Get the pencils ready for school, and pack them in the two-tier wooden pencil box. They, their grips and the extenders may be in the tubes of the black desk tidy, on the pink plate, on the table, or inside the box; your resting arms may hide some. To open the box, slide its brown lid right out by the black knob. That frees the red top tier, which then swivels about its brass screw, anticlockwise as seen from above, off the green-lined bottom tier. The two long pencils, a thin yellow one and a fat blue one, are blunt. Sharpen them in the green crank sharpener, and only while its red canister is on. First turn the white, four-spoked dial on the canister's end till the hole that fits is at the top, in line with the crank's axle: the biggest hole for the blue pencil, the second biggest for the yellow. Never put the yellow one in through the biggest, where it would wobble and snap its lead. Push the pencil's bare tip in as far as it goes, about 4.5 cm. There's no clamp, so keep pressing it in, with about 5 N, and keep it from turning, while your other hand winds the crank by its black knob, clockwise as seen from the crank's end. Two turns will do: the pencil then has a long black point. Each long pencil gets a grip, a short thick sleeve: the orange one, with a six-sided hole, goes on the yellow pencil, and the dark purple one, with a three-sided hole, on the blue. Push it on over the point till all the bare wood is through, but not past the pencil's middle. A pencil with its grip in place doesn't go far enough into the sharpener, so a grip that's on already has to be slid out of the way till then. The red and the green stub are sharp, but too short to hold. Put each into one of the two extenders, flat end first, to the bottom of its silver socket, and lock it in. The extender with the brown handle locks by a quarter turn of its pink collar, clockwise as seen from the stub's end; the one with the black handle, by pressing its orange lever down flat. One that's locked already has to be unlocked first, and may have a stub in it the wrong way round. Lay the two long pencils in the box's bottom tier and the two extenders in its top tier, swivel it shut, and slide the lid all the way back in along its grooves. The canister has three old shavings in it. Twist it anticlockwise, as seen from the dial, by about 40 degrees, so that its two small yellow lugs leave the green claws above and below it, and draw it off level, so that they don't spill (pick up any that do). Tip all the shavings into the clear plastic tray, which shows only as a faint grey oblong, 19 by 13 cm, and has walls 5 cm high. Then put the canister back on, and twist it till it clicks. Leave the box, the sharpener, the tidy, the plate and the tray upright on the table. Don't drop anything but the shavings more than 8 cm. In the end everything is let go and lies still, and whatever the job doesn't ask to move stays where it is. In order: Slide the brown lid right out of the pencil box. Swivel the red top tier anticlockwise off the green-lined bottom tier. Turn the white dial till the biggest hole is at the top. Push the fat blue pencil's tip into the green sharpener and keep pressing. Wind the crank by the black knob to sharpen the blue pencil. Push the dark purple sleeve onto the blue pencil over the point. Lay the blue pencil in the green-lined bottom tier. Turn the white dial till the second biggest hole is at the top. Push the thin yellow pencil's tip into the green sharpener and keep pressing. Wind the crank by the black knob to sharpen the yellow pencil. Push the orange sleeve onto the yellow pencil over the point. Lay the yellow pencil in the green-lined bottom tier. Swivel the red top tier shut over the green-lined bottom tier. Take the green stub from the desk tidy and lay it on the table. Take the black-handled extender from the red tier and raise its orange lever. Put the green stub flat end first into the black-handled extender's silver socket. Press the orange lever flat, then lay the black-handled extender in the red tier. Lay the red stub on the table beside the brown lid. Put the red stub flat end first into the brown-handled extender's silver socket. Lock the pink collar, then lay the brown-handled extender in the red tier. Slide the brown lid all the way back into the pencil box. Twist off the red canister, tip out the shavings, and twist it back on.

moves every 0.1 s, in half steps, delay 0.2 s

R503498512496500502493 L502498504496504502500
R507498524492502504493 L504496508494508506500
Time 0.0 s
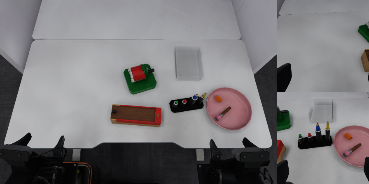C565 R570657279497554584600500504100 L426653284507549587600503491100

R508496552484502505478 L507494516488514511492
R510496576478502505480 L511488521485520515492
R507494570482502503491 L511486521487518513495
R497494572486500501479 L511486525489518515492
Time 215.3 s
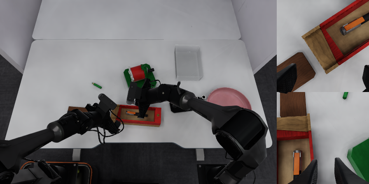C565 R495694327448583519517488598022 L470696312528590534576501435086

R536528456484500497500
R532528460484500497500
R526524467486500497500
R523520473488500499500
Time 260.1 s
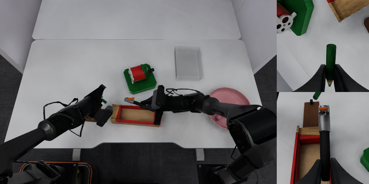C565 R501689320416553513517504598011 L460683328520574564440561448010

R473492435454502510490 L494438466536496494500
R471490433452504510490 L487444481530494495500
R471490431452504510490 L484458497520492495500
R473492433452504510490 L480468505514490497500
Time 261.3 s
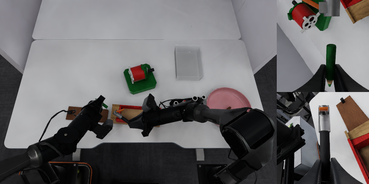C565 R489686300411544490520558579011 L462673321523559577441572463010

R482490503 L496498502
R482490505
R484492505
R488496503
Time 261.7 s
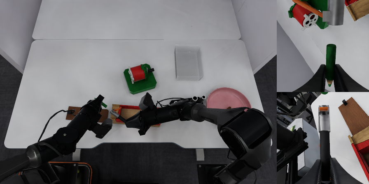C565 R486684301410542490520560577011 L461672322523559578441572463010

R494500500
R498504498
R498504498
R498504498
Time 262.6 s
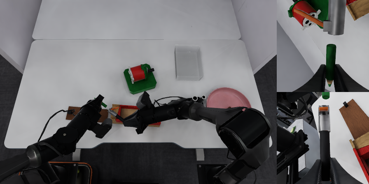C565 R485684301410543490520561577011 L461672322523559578441572463010

L500502498
L498504498
L496506496498498498500
L494508494
L496506494498500496500
L496506494
L500506496
L502504496
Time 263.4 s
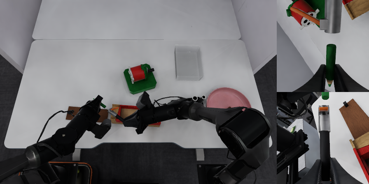C565 R485684301410543490520561577011 L460673321522559577442572462010

L504502498
L504502498
L504502498
L502502498
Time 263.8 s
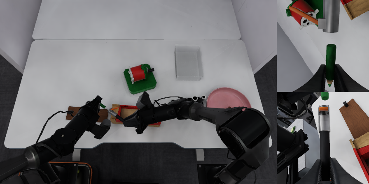C565 R485684301410543490520561577011 L460673321523559577442572462010

hold
hold
hold
hold
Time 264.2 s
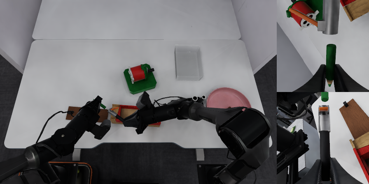C565 R485684301410543490520561577011 L460673321523559577443572462010

L504500498
L506500498
L508502496
L512502493
L512504493
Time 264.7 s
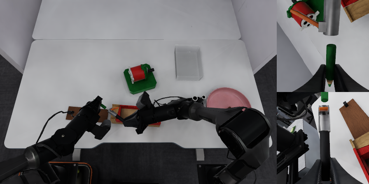C565 R485684301410543490520561577011 L461673320524559577443573462010

L512506495
L512508495
L512508495
L514506495
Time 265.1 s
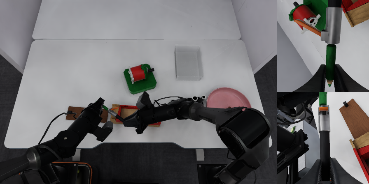C565 R485684301410543490520561577011 L463674319524559577444573462010

L514506493
L510504496
L508502500
L508502500
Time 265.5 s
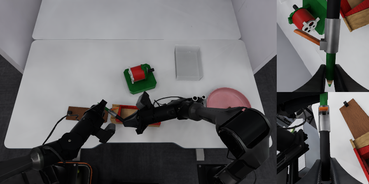C565 R485684301410543489520561577011 L464675317524559577443573461010

L506502500
L504500502
L504500504
L504500504
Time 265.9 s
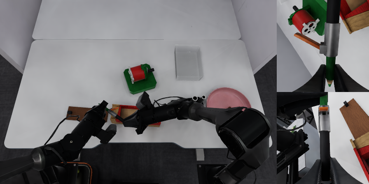C565 R485684301410543489520560577011 L465675317524559577444573461010

L504500504
hold
hold
hold
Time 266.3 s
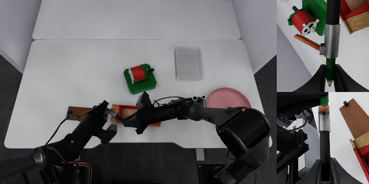C565 R485684301410543489520560577011 L465676317523560577443572461010

hold
hold
L502500498
L504502496
L512504493
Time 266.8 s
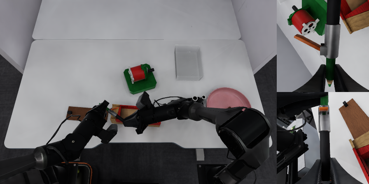C565 R485684301410543490520560577011 L466675317523559577443572461010

L516506491
L512506491
L512504491
L512506491
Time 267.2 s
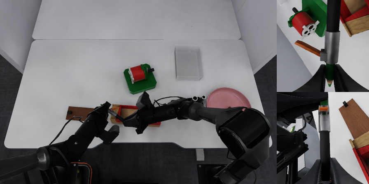C565 R485684301410543490520560577011 L467676316523559577443572461010

L512506493
L512504493
L512504493498506498500
L508502494498506498500
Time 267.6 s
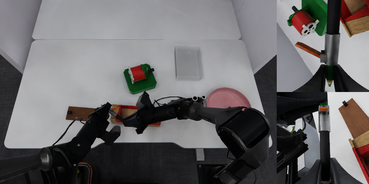C565 R485684301410543490520560577011 L467676316521558578443572461010

L504502498498504498500
L502502498
L500500498498504498500
hold
L502500498498506498500
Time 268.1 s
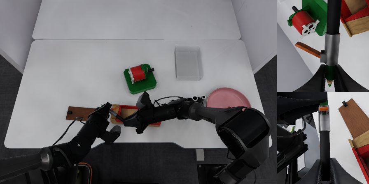C565 R485684301410543490520560577011 L467676316521558578443572461010

hold
L502500496
L502500496
L502500496
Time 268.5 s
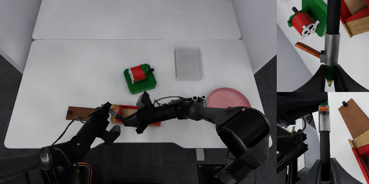C565 R485684302410543490520561577011 L467676316522559578443572461010

L502500496
hold
hold
hold
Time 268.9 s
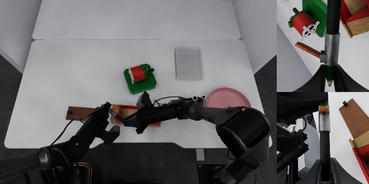C565 R485684301410543489520561577011 L467676316523559577443572462010

hold
hold
L500502500500500500525
L500502500500500500525
L498500500500498500515
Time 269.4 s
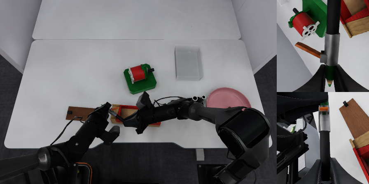C565 R485684301410543489520561577011 L468676316524559577442573462019

R502500504 L496500500
R502500504 L496500502
R502500504 L496500502
R502500504 L496500502
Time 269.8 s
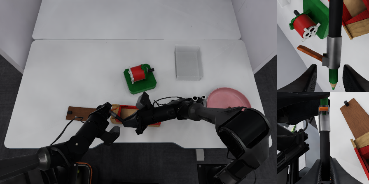C565 R485684301410543489519561577011 L468676316524559577442573463034

L496500500500498500506
L498502500500498500506
L500502498500500500515
L500502498498500500513
L508504494498500502514
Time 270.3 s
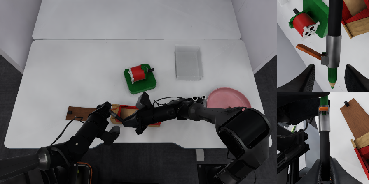C565 R485684301410543489519561577011 L468676316523559577443573462045

L516506491500502502509
L527510489500502502505
L531512488
L528508493
